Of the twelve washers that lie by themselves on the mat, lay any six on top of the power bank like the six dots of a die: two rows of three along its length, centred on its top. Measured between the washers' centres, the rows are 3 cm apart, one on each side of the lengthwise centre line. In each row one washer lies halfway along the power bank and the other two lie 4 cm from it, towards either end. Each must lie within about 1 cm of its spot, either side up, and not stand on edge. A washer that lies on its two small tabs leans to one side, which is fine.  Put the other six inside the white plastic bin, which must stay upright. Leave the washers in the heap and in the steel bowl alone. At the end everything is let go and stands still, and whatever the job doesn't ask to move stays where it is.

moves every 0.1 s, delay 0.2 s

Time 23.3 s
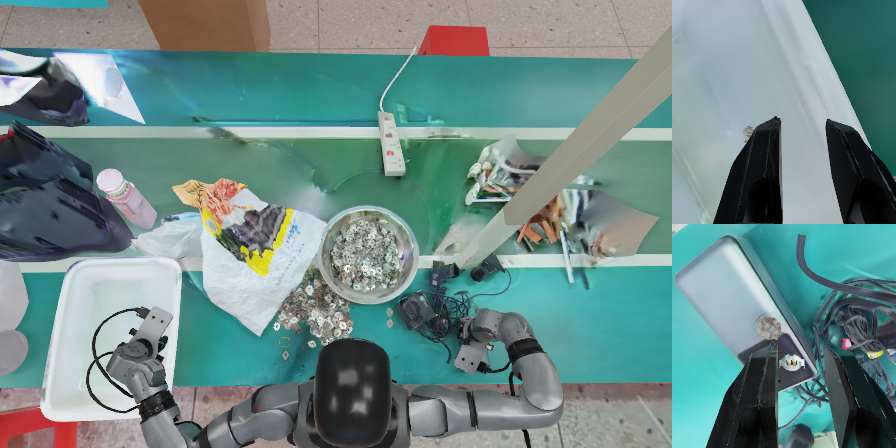C568 R575765280503600494408505539024e587697248 L403760283505589545586519453025e428720226

R446501501503487507500 L581519496507522484500
R447508505505490507500 L581523494506520486500
R449512509507492507500 L580524493505518487500
R457518516509495504500 L581524491505517488500
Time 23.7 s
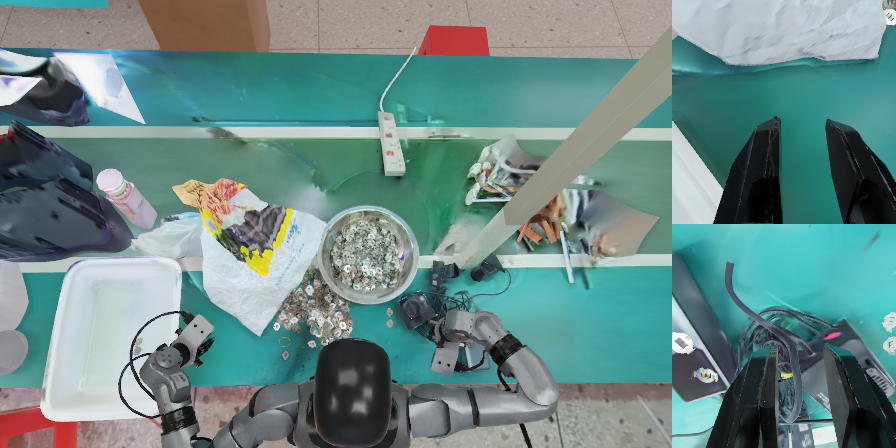C568 R555765280495600497403496523024e587705251 L431766283534581548574508433025e434727218

R464522521511497501500e489547519 L581524489504515489500
R472524527512501497500e484544520 L582521487503514489500
R479525531512503495500 L583519486503513490500
R489523531510506491500 L583516485502511491500
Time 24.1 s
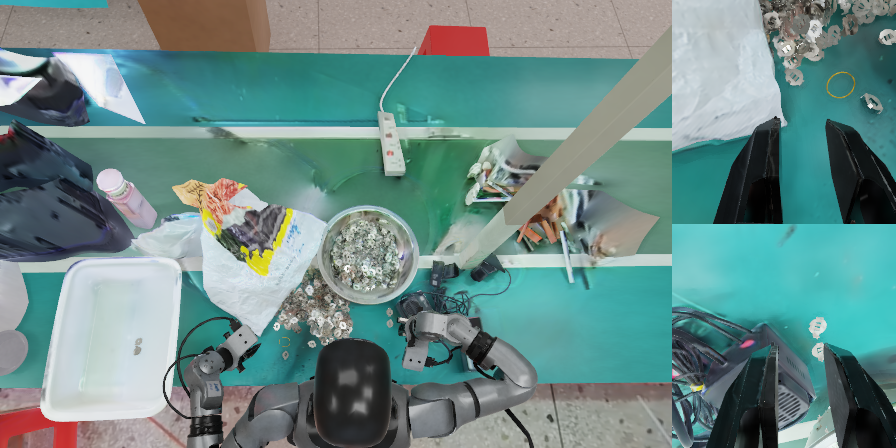C568 R540772286490599508402488518024e584719258 L459775280553573544561503421025e440733214

R493521528509507490500 L583514485502510491500
R497516522507507490500 L572511486501508492500
R499513517506506491500 L562508487501507493500
R500508510504504493500e492502511 L544506489500505494500
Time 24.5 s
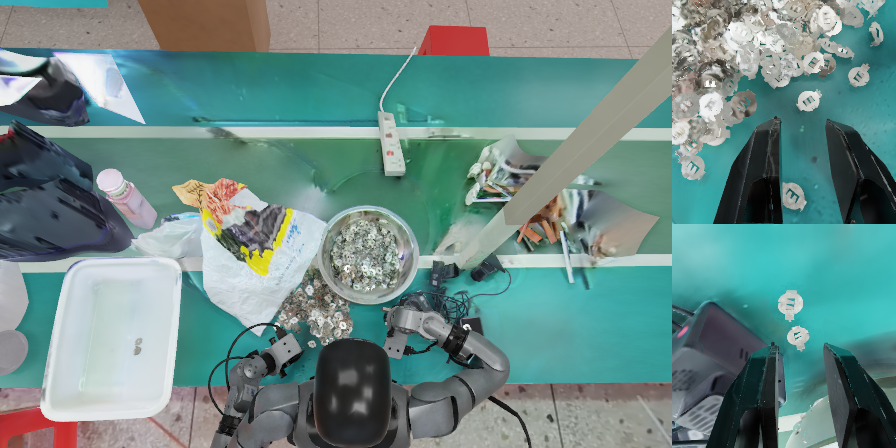C568 R536781297503598520404497526024e577729264 L486781276563567539551502414025e445738214

R499504506503502496500e496497509 L531505492500504494500
R498501502 L519503494499502495500
R496500500 L513499496500501496500
R496498501 L510496497500501496500
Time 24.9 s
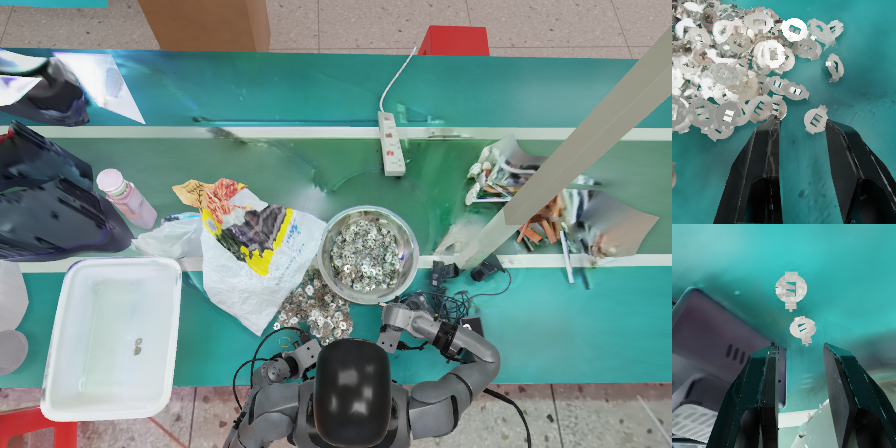C568 R537783298509597521405502530024e575731267 L494784274566566537548501412025e447741215

R496498502 L510495497500501496500
R496498502 L510496497500501496500
R496498501 L509496497500501496500
R497499500 L507496498500501497500
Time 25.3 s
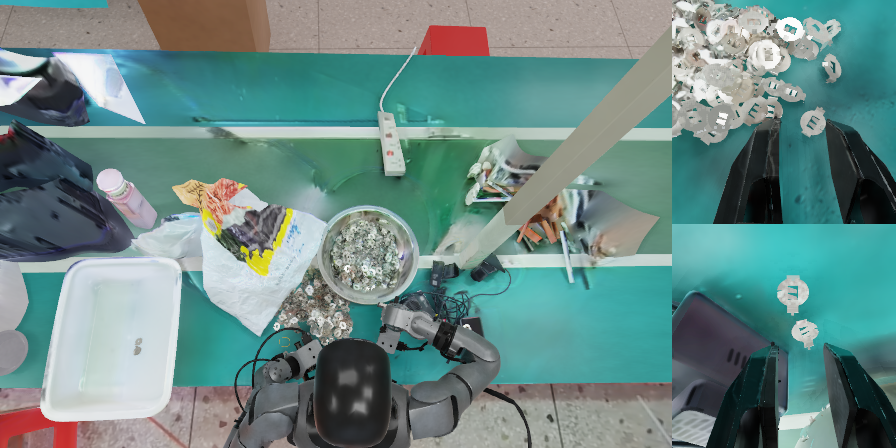C568 R537783299509597522405502530024e575731267 L495784274567565537548501412025e448741215

R497499500 L505497499
R498499500 L503498499
hold
hold
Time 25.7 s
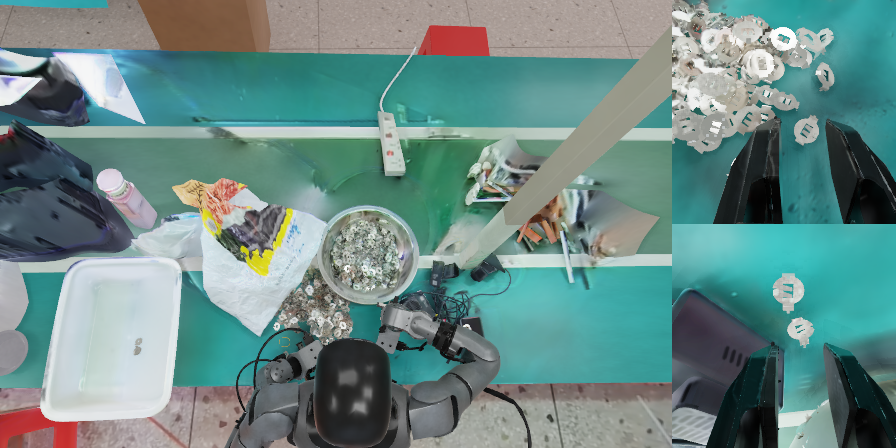C568 R536783299508597523404502529024e575731267 L496783274568564536547500412025e448741215

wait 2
R500503502 L500506499500499500506
R501506504 L499512498500499500506
R503511505 L498516497
R504513505 L499516497
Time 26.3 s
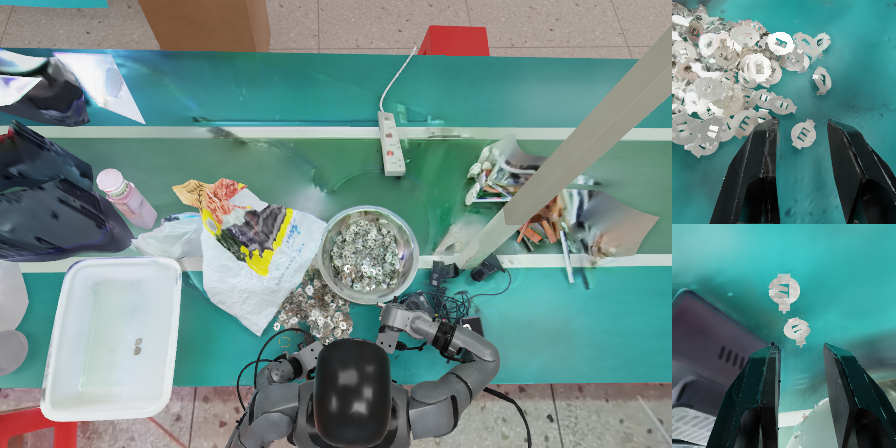C568 R536783299508597523404501529024e575731267 L496784274568563537548500412030e448741215

R503512504 L499512498
R503511502 L499510499
R503509501 L499506501499500500470
R502508499 L500503501499500500470
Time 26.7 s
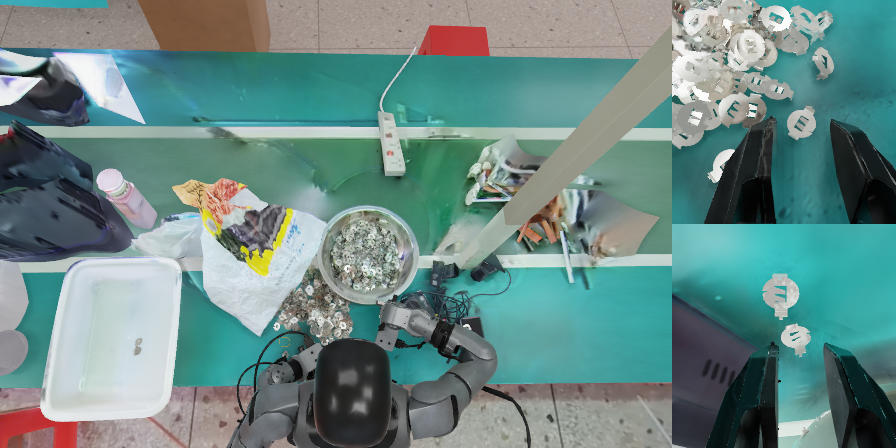C568 R536787301508597523404501529024e574732267 L496789273568564537548500412031e449741215

R502505498500501499477e501497502 L499503500499500500484
R503504498500501499477e501496502 L498503499499500501486
R502504496499501500486 L498503499499500501486
R502504497498501500486 L498503499499500501486
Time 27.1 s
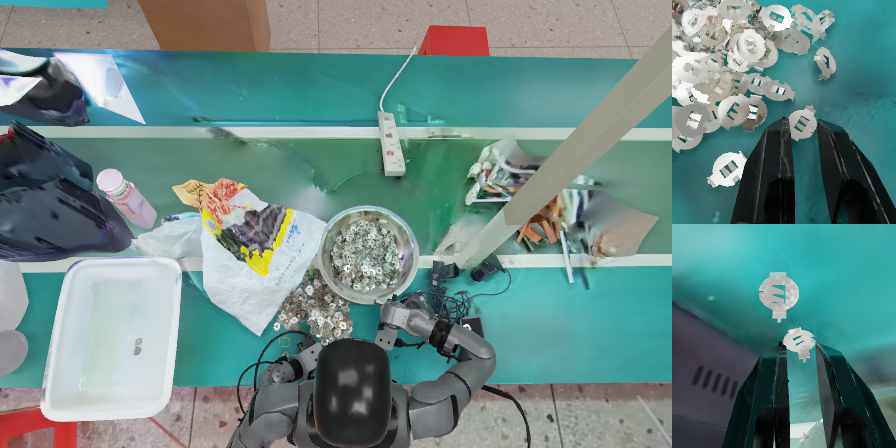C568 R536788302509596525404501529015e573732268 L496789273568563537547500412016e449742216

R502504497498501500486 L498503499
R503504497 L498503499
R503504497 L499503499
R502504497 L499502499
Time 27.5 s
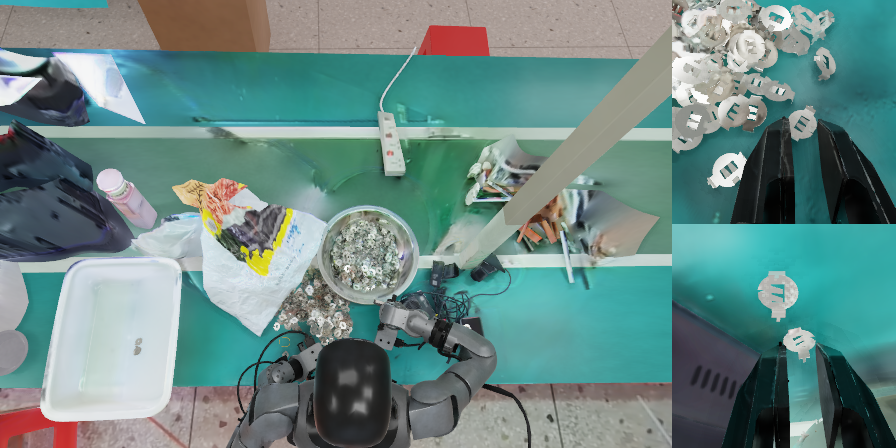C568 R536788302508596525404501529015e573731268 L496789273569563537547500412016e449742216

R502504497 L499502499
R502504497 L498502499
R503504497 L498502499
R502504497 L499502499
R502504497 L499502499
R503501497 L499497499
R503497497 L498491499
R502493496498500501490 L493484500
R501488497 L489477502501499500490
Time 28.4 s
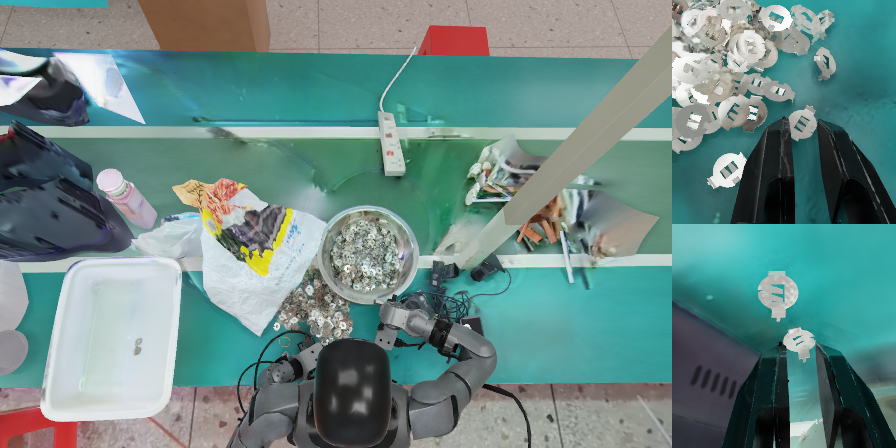C568 R536787301508597524404501529015e574730268 L495788273567565536548499412016e448741215

R500485491497497505490 L472475506501497501490
R500484483495495508490 L455477508501496502490
R502484471492494510490 L438477511502495504490
R502484462490494511490 L430474514503494505490
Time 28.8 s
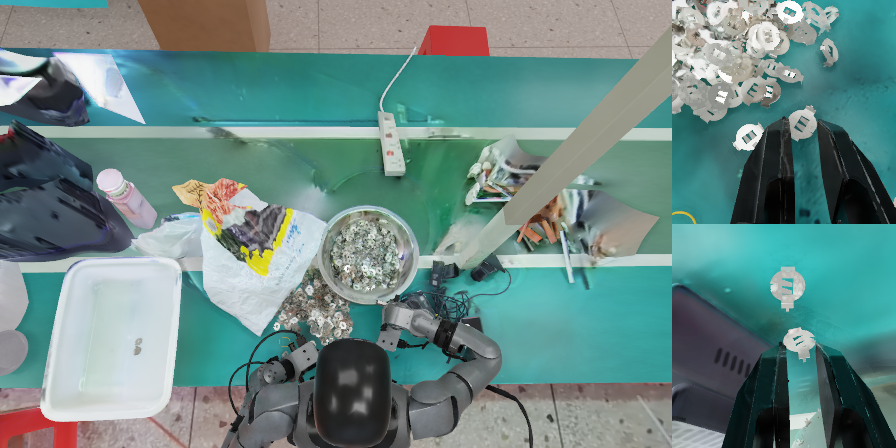C568 R538783299504597522404498527015e577727266 L486783272564568535550498414016e445736213

R510484457488495510490 L424473514503492507490
R515483455486496509490 L423471513504490508490
R525486458486498506490 L422470512504489510490
R530488462486499505490 L421469511504489512490
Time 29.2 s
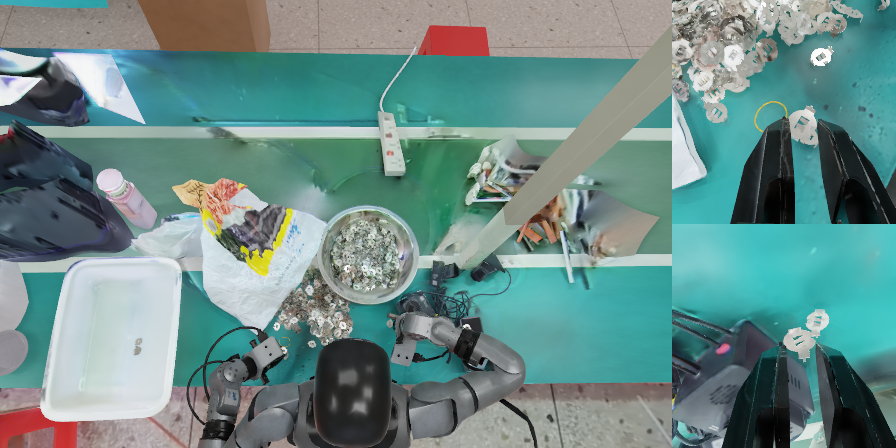C568 R543777286494599510403492523015e584717259 L461776275556572540557501418016e440729212

R537491469487500502490 L420467510504488514490
R542493474487501501490 L419466508504486515490
R547495480489502499490 L419465505504485516490
R550496483491503498490 L418466504503484518490
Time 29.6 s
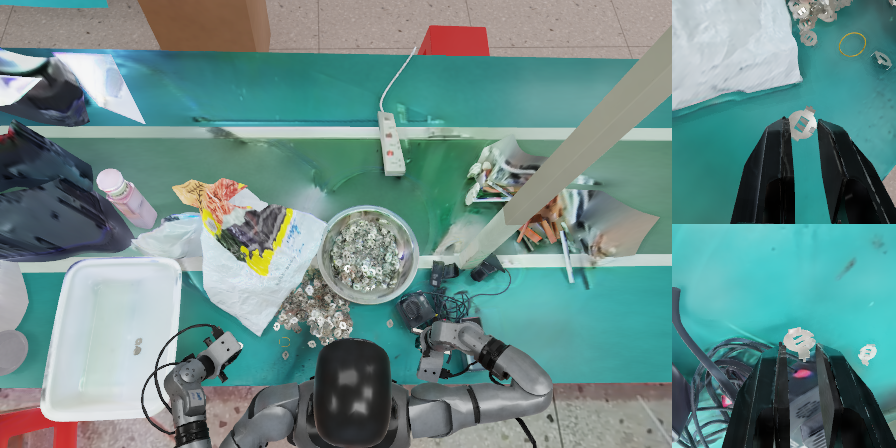C568 R556773275492600496403494522015e588704251 L435768277539579547567510427016e436724213

R552497487494504496490 L416470501502482520490
R554498490496504495490 L414475498500480522490
R548499492498504495490 L415490494498478521490
R543499492499504495490 L417502493497477521490
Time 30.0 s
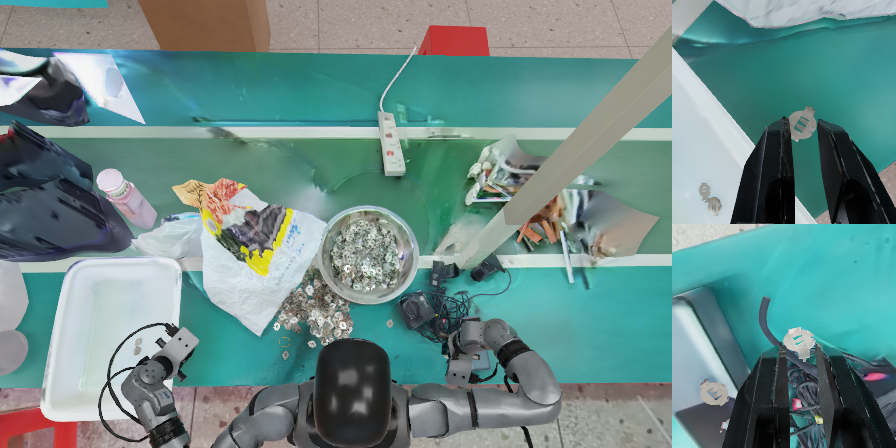C568 R572772272494599490403496525015e587697248 L408760276513585550577523440016e432720218

R534501492500504496490 L430525490494479517490
R527502493500503497490 L442543488492480513490
R519503494500503497490 L461548489493485508490
R515503495500503497490 L474545489494489506490
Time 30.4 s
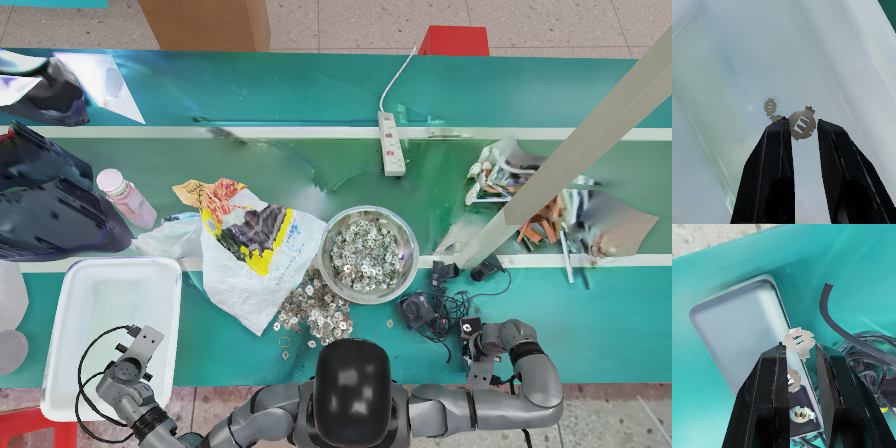C568 R582773271495600491404498526015e587696247 L384769274484588544584535459016e429721225

R511502495500503497490 L486532492495494504490
R510501496500503497490 L491521495497496503490
R509500496499503497490 L494508497
R508500495498502498490 L495500499
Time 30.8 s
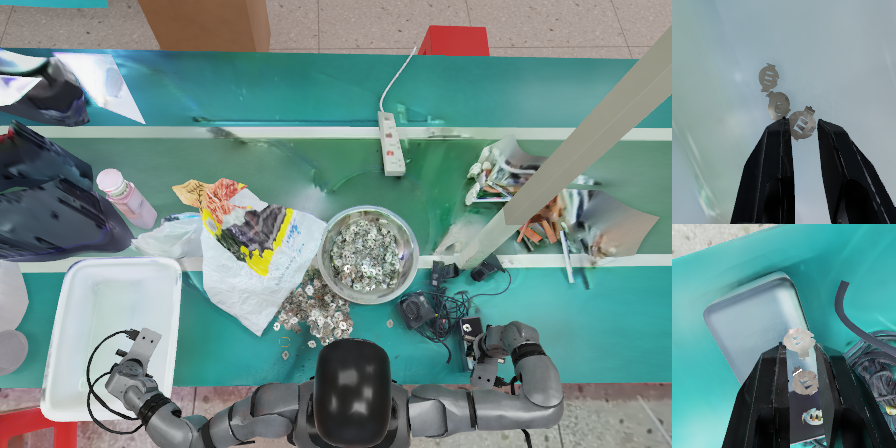C568 R584774271497600493404499527015e587696247 L379784272477591535587535465016e428726232

R507499495498502498490 L496495501
R507499495498502498490 L496494502
R506500496 L496494503
R505500497 L496494504
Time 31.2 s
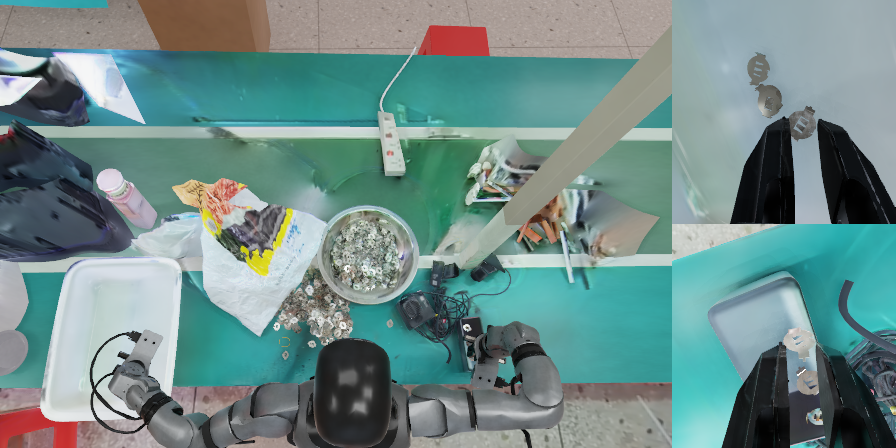C568 R584774271497600492404499527015e587696247 L379785271477591534587535465016e428727232

R503500498 L496494503
R501499499 L497495503
L498497502
L499499500
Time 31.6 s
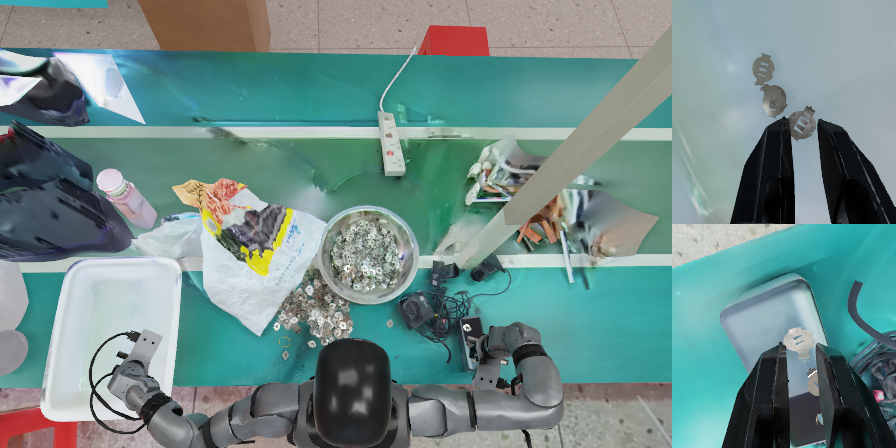C568 R585774270498600492404501529015e587695246 L378783272476590536586537466016e428727232

hold
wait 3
R499503500 L500500500500500500514
R499505499 L500500500500501500510
R499505500501500501514 L500500500500500500506
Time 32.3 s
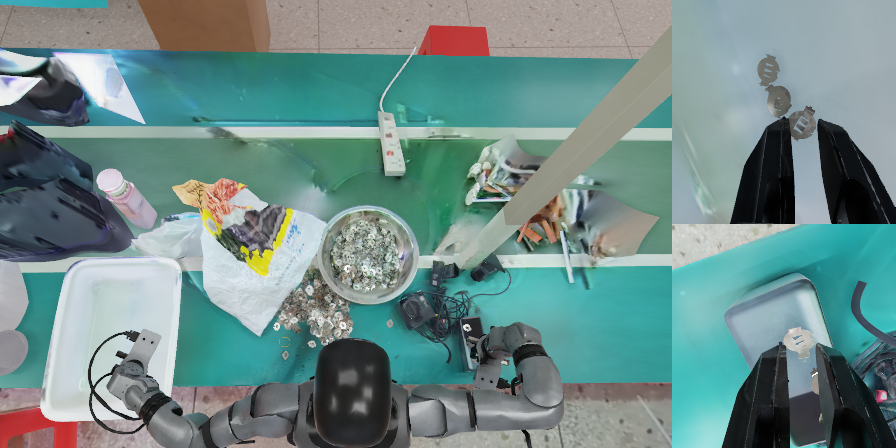C568 R586774270499600491404502529015e587695246 L378783272475590536586537466018e428727232

R498503501501500501510
R498502501501500501506
hold
hold
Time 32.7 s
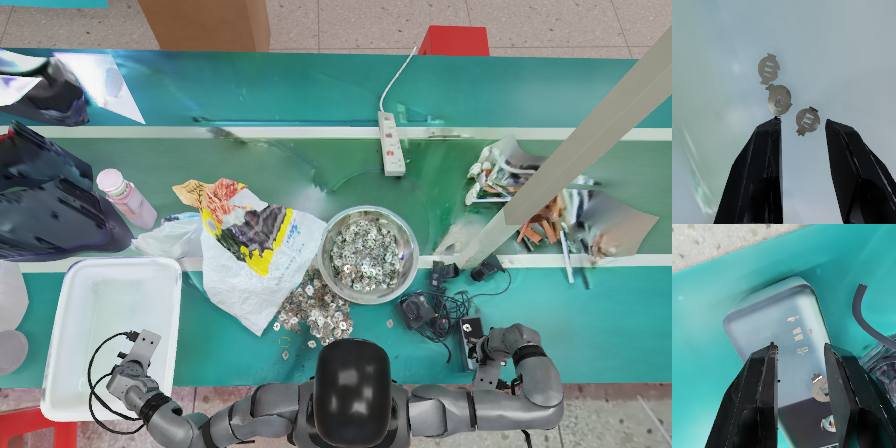C568 R586775270498600492405501530025e587696246 L377783272475590536586537466025e428727232

hold
R500495501 L500492501501500499500
R500488501 L501484501501500498500
R493486501499498502500 L507464506505500494500
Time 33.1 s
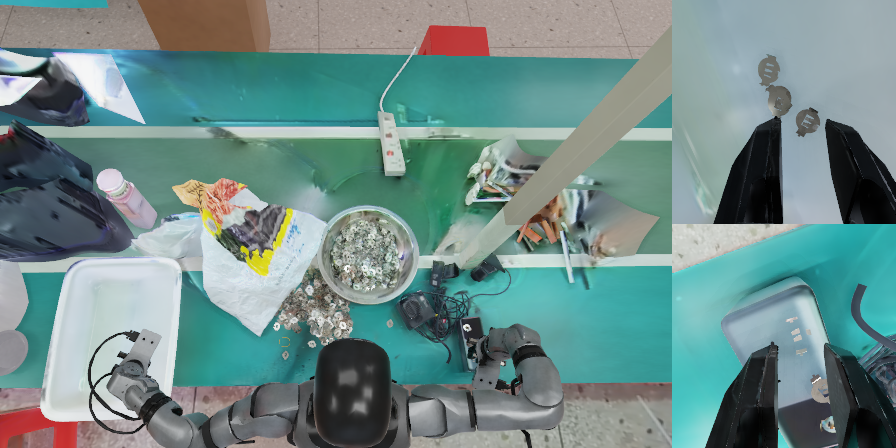C568 R586774270499600492404501529025e587695246 L377782271475590535586537466025e428725231

R487487503498497503500 L514448514509500490500
R467494504497495506505 L534443522513502484500
R453500506496493508505 L550445526514504479500
R435506507496491513500 L569463522513507475500
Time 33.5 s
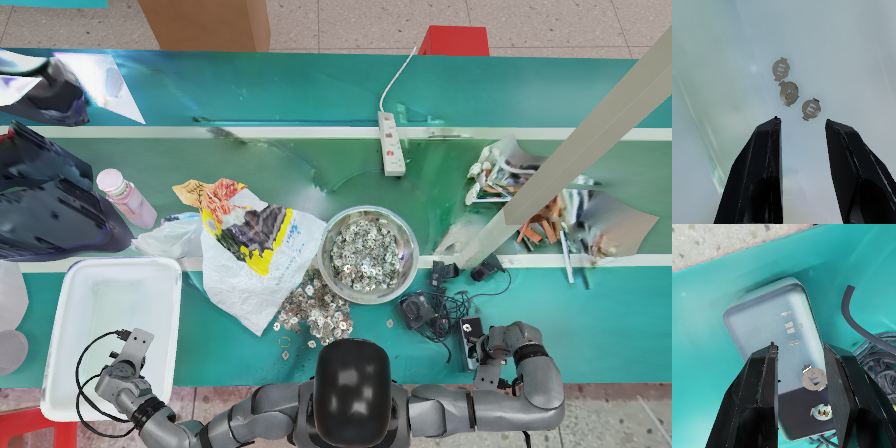C568 R580771270497599488403499525027e587697248 L384766274487590542590528467025e428721227

R428509507496490514500 L579479516511510474500
R424510506497489515495 L584499507508511476500
R423510504497489515495 L584510504506512479500
R424509502499487511504 L583520501503511483500
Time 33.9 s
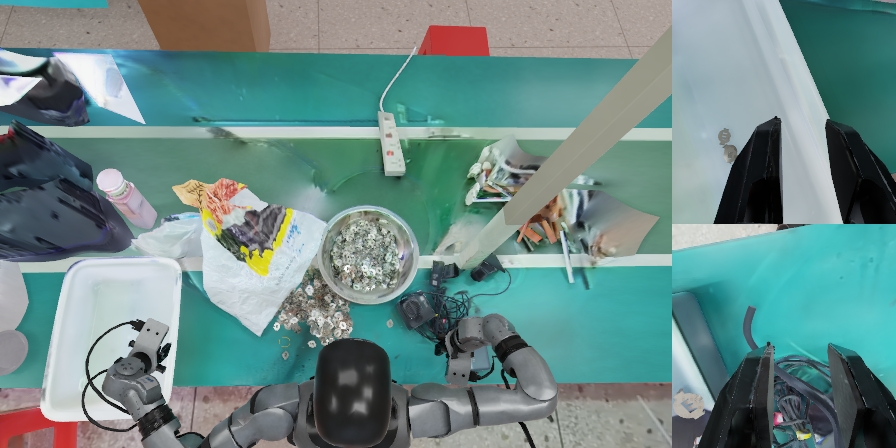C568 R558774272484597483402486513027e587706253 L407760279514584552592509461025e431721221

R425507502501486508505e481552528 L583527501502510485500
R427505502505486501500e471552531 L582531504501507489500
R430502505508487496500 L581533506501503491500
R442502506512489490500 L574533512501497495500
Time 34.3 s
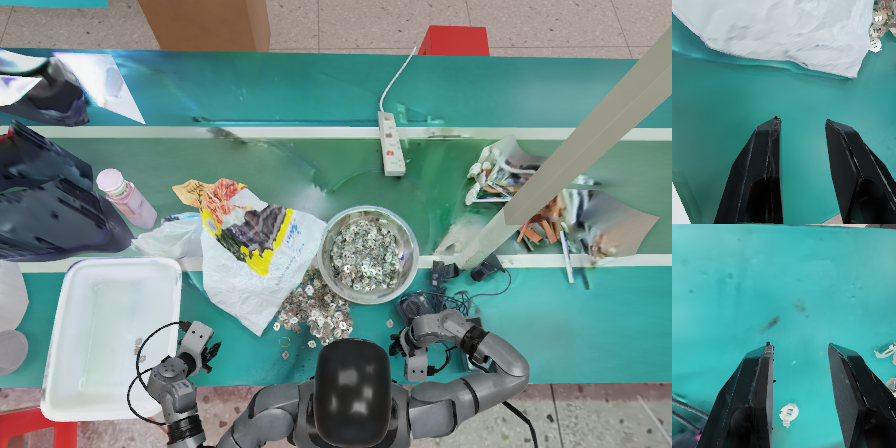C568 R530778272476595480403475496029e580723263 L435768281534578553587495452025e437729216

R451505504512491486500 L567533517501491499500
R466507504512494485500 L549528517500487503500
R475508505512496486500e458503525 L535523513499486505500
R490507505509498489500e474493520 L519517506499489505500
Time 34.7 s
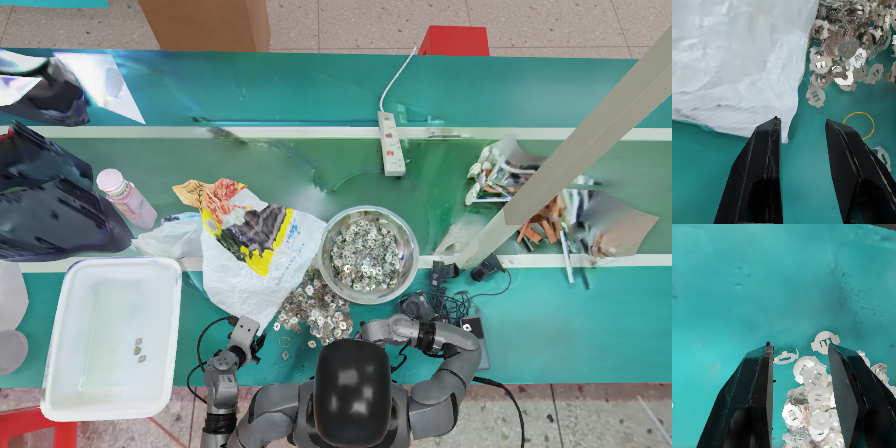C568 R510780273490599490403488480029e564735274 L458778288530575559592494460025e444740217

R495505501506498493500 L512513502499493503500
R497503498502499497500 L508507500
R496500500 L507503501
R496498501 L507501500
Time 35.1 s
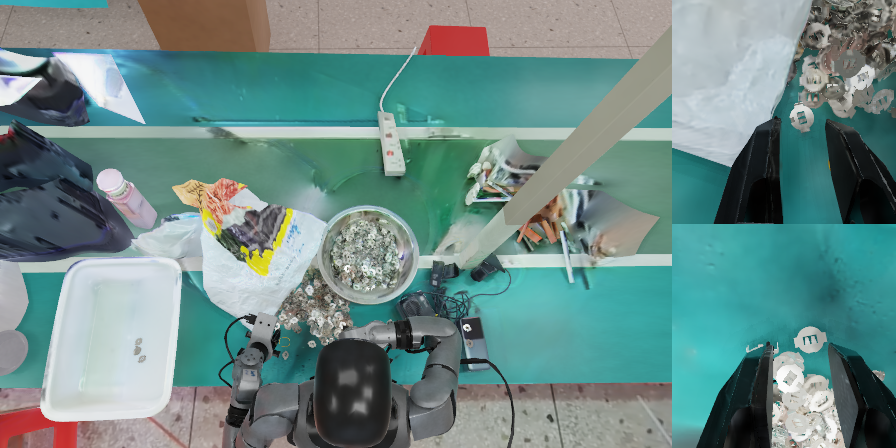C568 R508783274502600498402501479029e556735278 L461783290519577561596499472025e449746220

R496497501 L507500500
R496496501 L507500501
R495496501 L507500501
R496497500 L506500500
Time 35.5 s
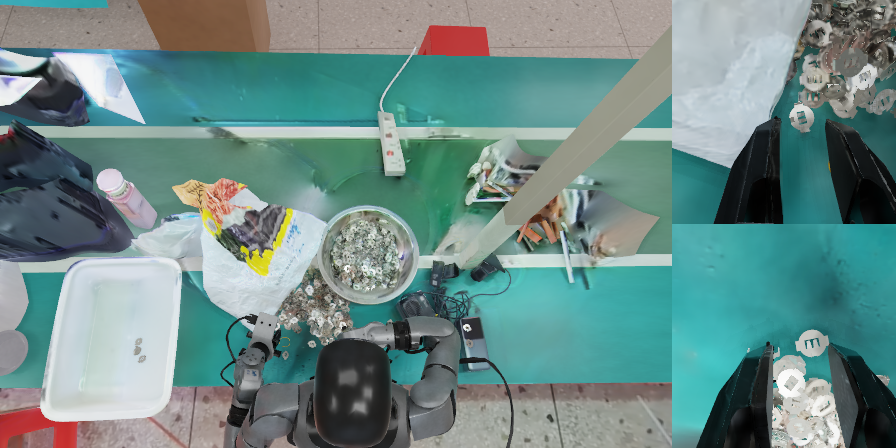C568 R508783274502600499402502479029e555735279 L461784290519577561596499472025e450746220

R497498499 L503499500
R498498500 L502499501
L502499501
hold
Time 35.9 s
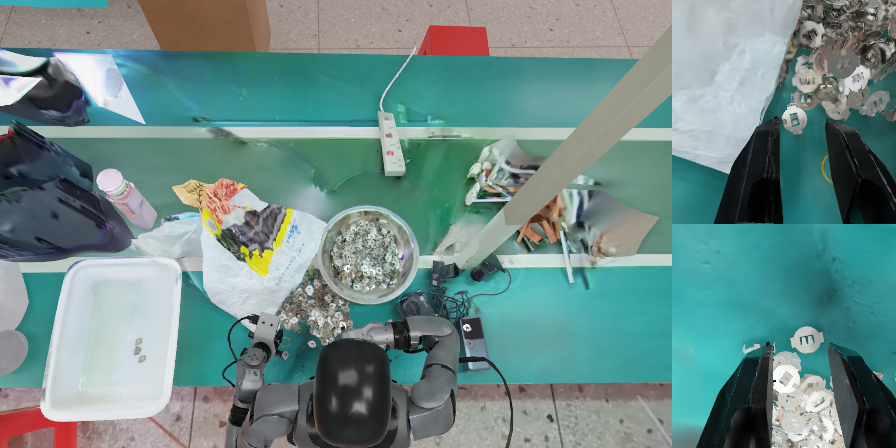C568 R508782274502600499402501478029e555735279 L462784290519577561596499471025e450746220

hold
hold
hold
R498506499 L499505502
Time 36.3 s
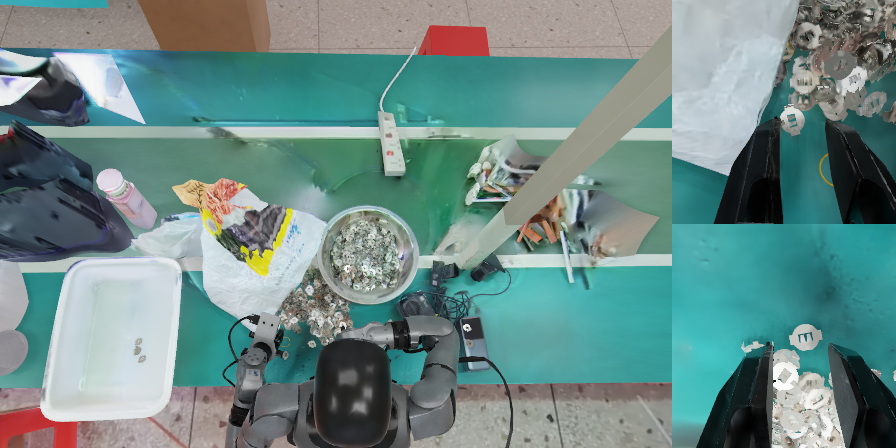C568 R507782274501600499402501478029e555735279 L463784290520577561596498471025e450747220

R497512498 L498511503
R498516499 L497515502
R500517499e496494506 L498516501
R501514499e497490509 L498513500
R502511498 L498510499
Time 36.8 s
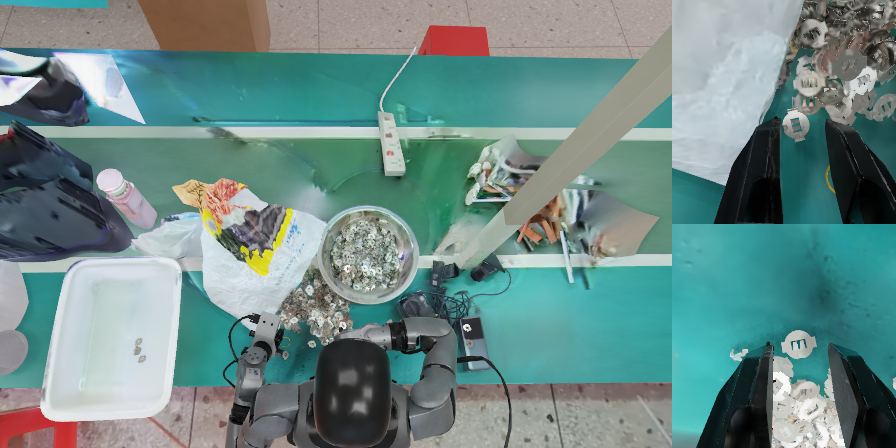C568 R506786274500600500403501477029e554735279 L463787291521576562595498470025e451747220

R503508497498501499471 L498506499500499501476
R502504499498501499471 L498504499500499501476
R501503500499501500481 L499504498499500500485
R501503500499501500481 L499504497498500500485
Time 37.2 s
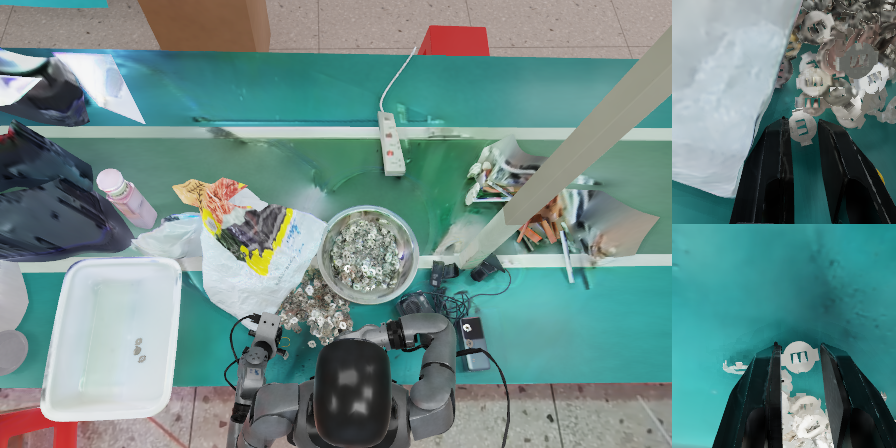C568 R506788274501600500403501477021e553734281 L462789292520575563596499471016e451747220

R501503500500501500481 L499504497498500500485
R501502500 L499504497
R501502500 L499504497
R501503499 L499504497
R501503499 L499504497
R501503499 L499504497
R501502499 L499504497
R501502499 L499504497
R501503499 L499504497
R501497499 L499498497
R501491499 L499492497
R505486497493506501490 L499486493497504497490
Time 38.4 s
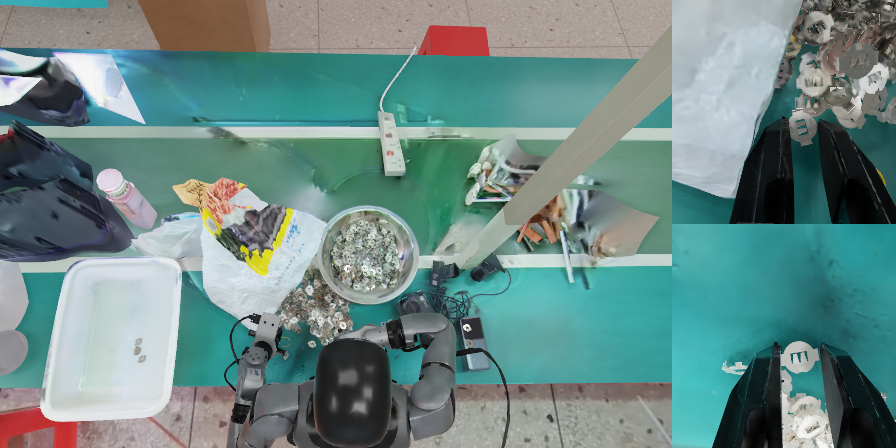C568 R506788274501600500403501477021e553733281 L462789292520575563596499470016e450746220

R510485496487512502490e514482506 L499480492497509494490
R526481493481521503490e535476499 L490474483496515491490
R537477488477527505490 L480469474495519489490
R545473488478530507490 L459460479498514493490
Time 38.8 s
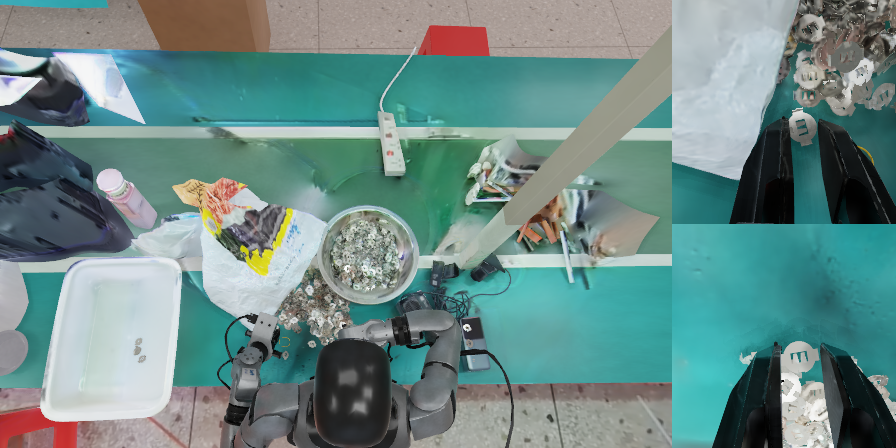C568 R513782274498599486400498495021e563727279 L460782286532578554591491459016e445740218

R544470491482528508490 L443453488500507497490
R546467497488527505490 L430452498502499503490
R548466502492526503490 L424455503503494507490
R552468509497526499490 L419460508504488510490
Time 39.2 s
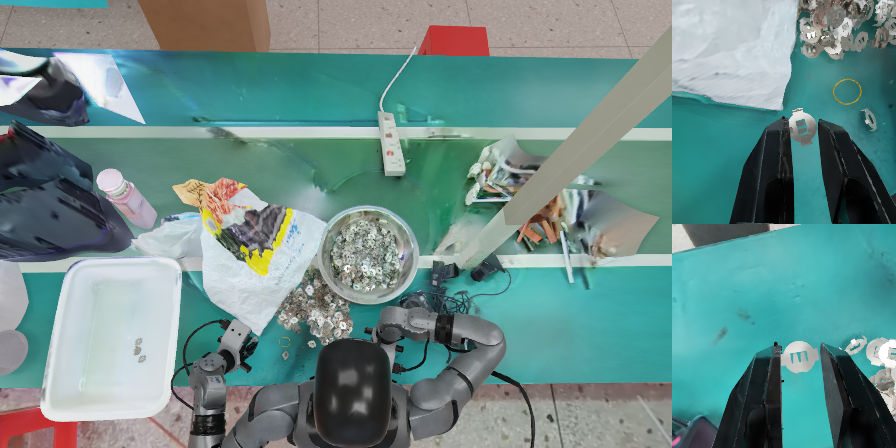C568 R530773274488595472404496529021e578716270 L444771280540579547585487450016e437730217

R556470514500526496490 L416464509504485512490
R560477520503527492490 L412472509504482514490
R563483522504527490490 L409479508503480516490
R567494522505528489490 L410493504501479517490
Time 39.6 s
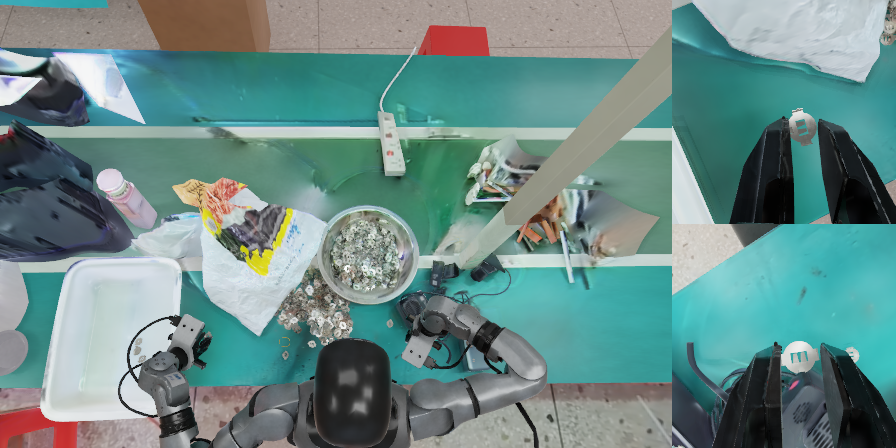C568 R553762280487597478420503560021e586701257 L413759283520582554593501464016e431723222

R571501521505529489490 L411504499499478517490
R571512518506529491490 L423528490495479515490
R571520514506529492490 L435545483493480512490
R559524508506525494490 L457552481492485508490
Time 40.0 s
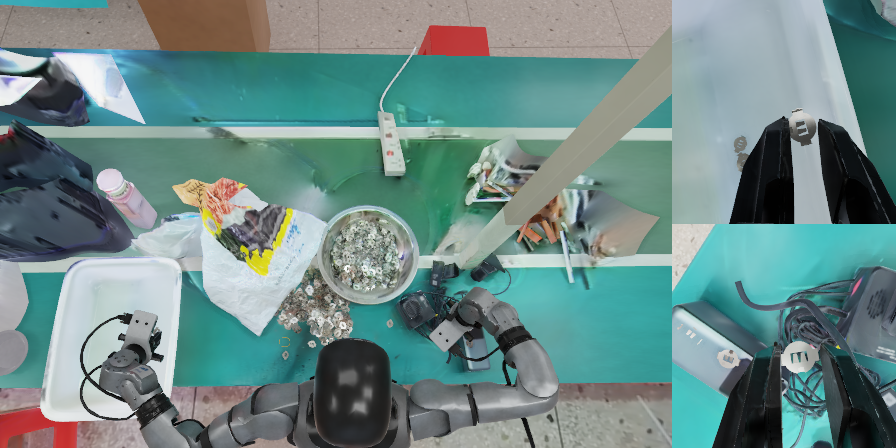C568 R572763286491599486440506580021e587698253 L388762284494584554597517484016e427722230

R546526505505522497490 L473550482492489505490
R531521502504516498490 L486536486493494503490
R521515500503512498490 L492524490495496502490
R515506498502507497490 L494509493497498502490
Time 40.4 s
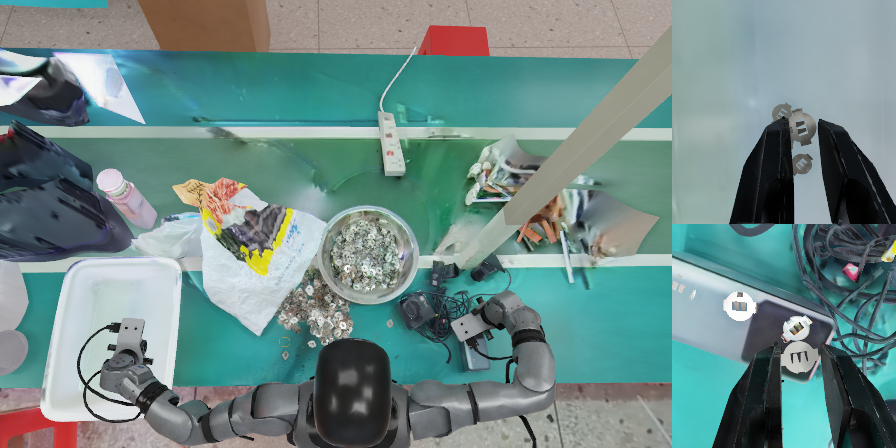C568 R586772289490599493462502592021e587701253 L378780280483587546598522496016e427727238

R512502498500505497490e501504496 L495501496
R511500498500503497490e501504496 L495497498
R510497502501503497490 L496496500
R510495504502502497490 L496496500
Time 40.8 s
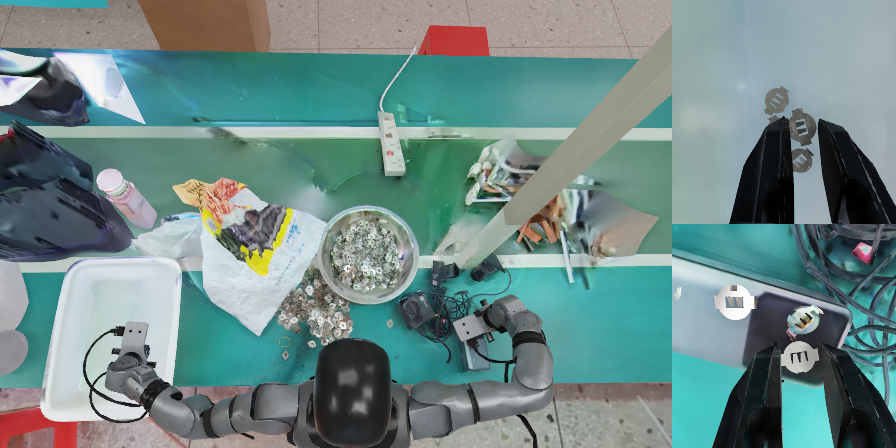C568 R587775288490599494465503594021e587703253 L378784278482588543597522496016e427728240

R509498500501503498490 L496496500
R508499498 L497496501
R505500498 L497497501
R503499499 L498497501
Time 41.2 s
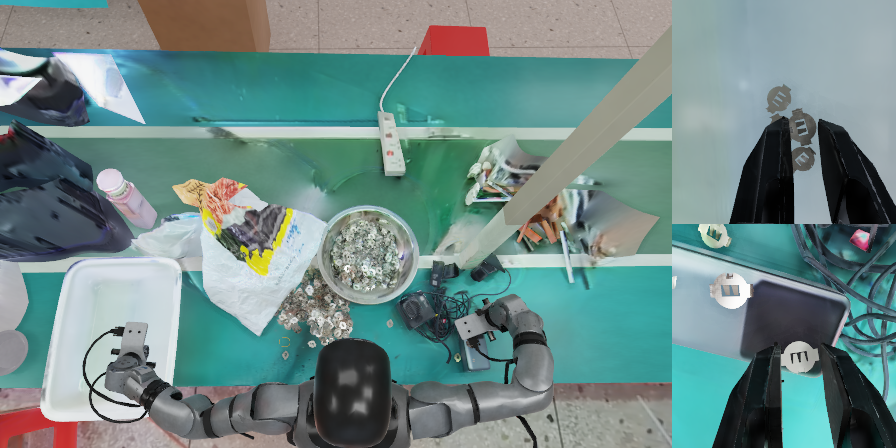C568 R589774289492600495467502594021e588704253 L377783278481588543597523496016e427728240

L498498500
hold
hold
hold
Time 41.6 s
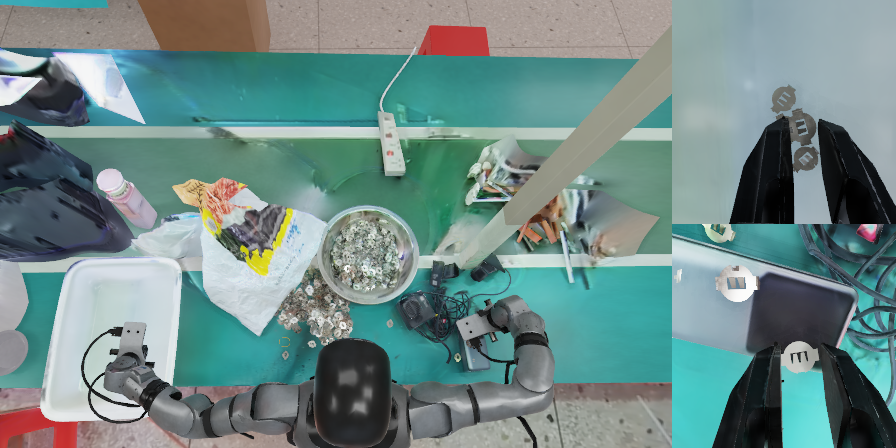C568 R590774289492600495468502595021e588704253 L377783278480588543597523497016e427728240

hold
R501503498 L500500500500500499514
R501505497499500499490 L501500500500500499510
R501504498499500499514 L501501500500500500506
R500503499499500500510
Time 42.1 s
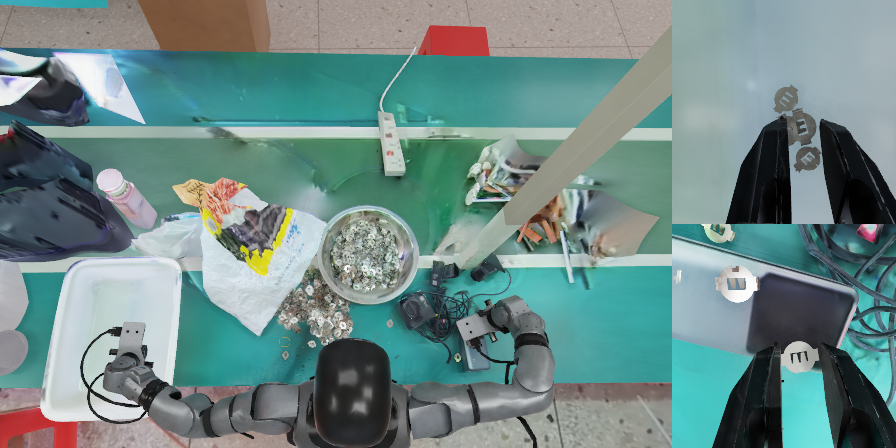C568 R590774289492600496468502595021e588704252 L376782278480588543597523497026e427728240

R499503499499499501507
R499502499
R499502499
R499502499
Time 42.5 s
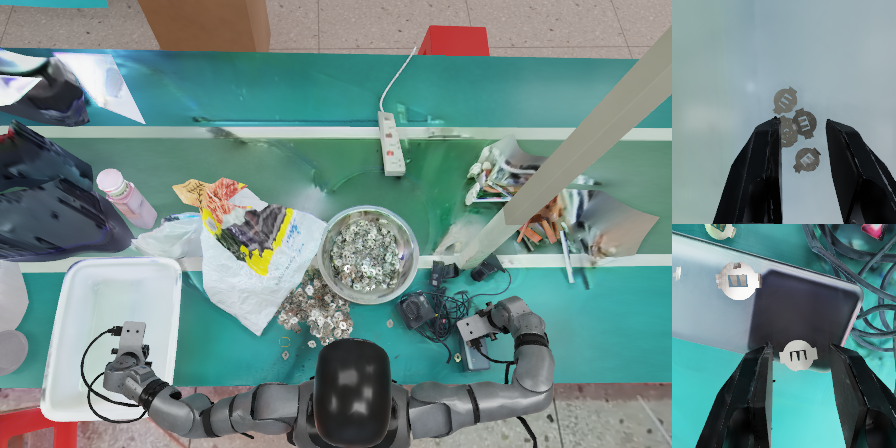C568 R590775289492600496467502595030e588704253 L377783278480588543597523497026e427728240

R499497500 L500492500500501499500
R499491500 L501485500500502499500
R499487500500501499500 L508465503500508497504
R497485501500501498500 L516447509503514496500
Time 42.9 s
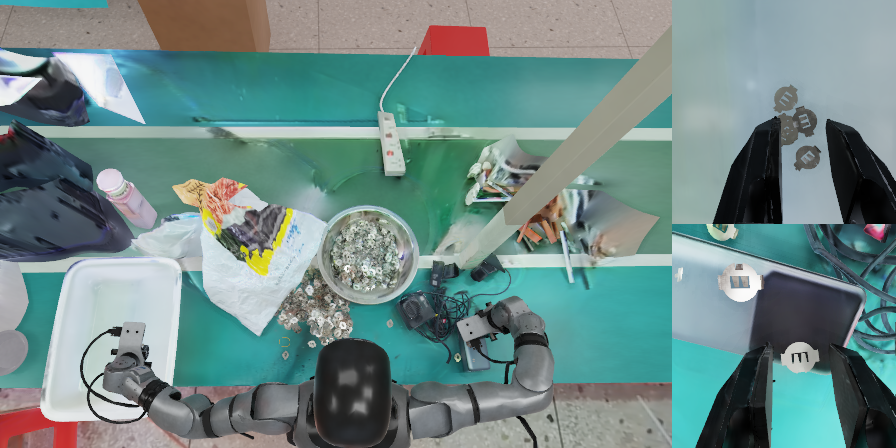C568 R591774288494600494467503594030e588703252 L377780277482589542597523495026e427725238

R492486502500503496500 L536441514506522492500
R488488501499504494500 L554444517508527488500
R483490496498506492500 L571461517510532484500
R480492493497507492500 L580476513511533483500
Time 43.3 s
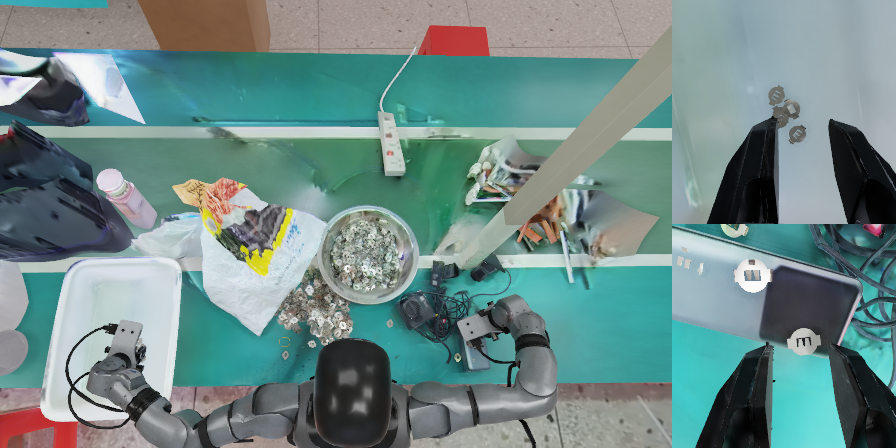C568 R590770288499600493469506595030e587700251 L387764278498589545595515474029e427720231

R478495488497507492500 L585494507510532483500
R478497484497507492500 L585503504508530485500
R480500480498508492500 L585512501506528486500e510508483
R482503477499508491500 L585517498505526487500e509507486
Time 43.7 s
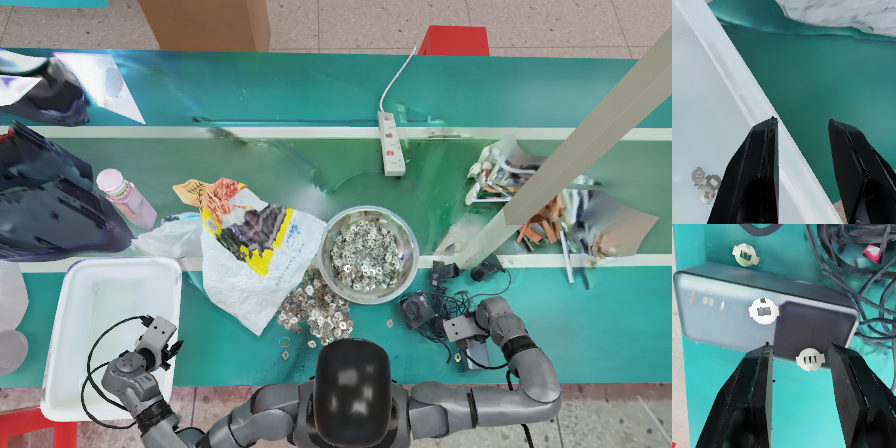C568 R583768284509599489478513597030e587697249 L415760281533581549581502442029e430721223

R486508475501508491500 L585519497504523488500
R489511475502507491500 L584520497504520489500
R494515479505507491500 L584520496503517491500
R496518482507506491500 L583521494502515493500
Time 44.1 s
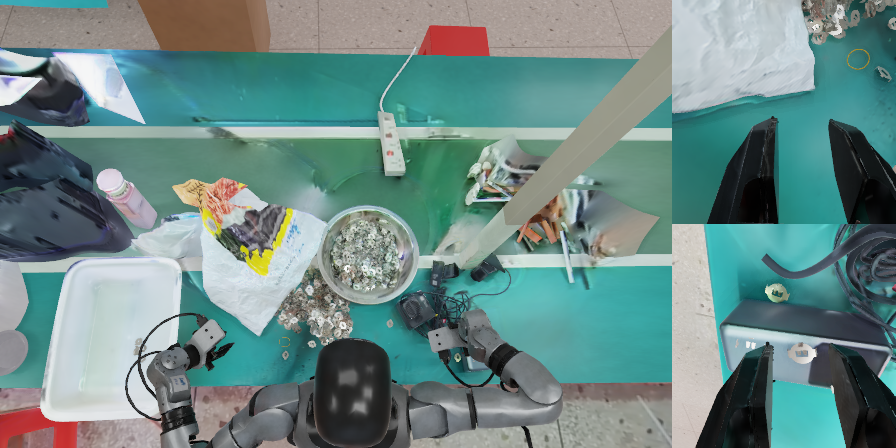C568 R577771275519598488490514599030e587698249 L448768281559571539559495419029e433726219

R500520488509505491500 L581522493502512497500
R503520494511504490500 L580522493502509499500
R505518499511503491500 L564523493501504501500
R505516501510501491500 L548524493500501503500
